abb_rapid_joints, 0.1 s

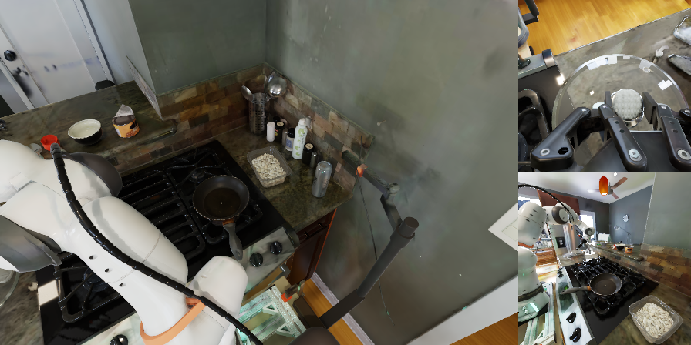R joints 30 34 4 -80 32 90 51, 429 464 181, -62 29 -73, 43 90 -1, 41. Camera -203 0 886, 57 -38 -73, -55 -84 0
MoveAbsJ [30.0,34.3,4.0,-80.2,32.4,89.6,51.2], vmax, fine, tool0;
g_MoveTo 40.8;

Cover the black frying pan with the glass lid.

MoveAbsJ [30.1,33.9,3.7,-80.7,32.4,89.7,51.0], vmax, fine, tool0;
g_MoveTo 0.4;
